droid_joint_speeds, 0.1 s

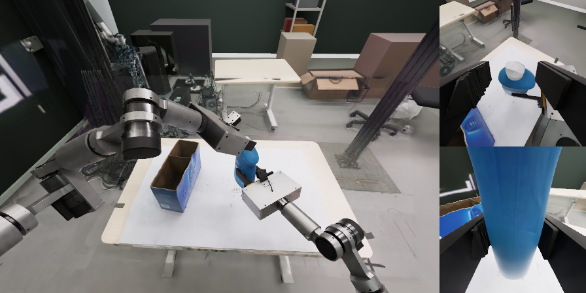R joints 131 -92 -89 -104 8 35 -5, 674 -86 208, 85 47 -22, 48 -88 -1, 45. L joints -16 80 -37 -91 -40 80 -38, 674 -60 349, 46 -61 -65, -80 -60 0, 61. Base. Camera 296 -2 680, 72 1 -69, 1 -100 0

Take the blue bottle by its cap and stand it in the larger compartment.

[0.00, 0.00, 0.00, 0.00, 0.00, 0.00, 0.00, 1.00, 0.04, 0.07, 0.05, 0.20, 0.06, -0.16, 0.06, 0.16, 0.000, 0.000, 0.00]
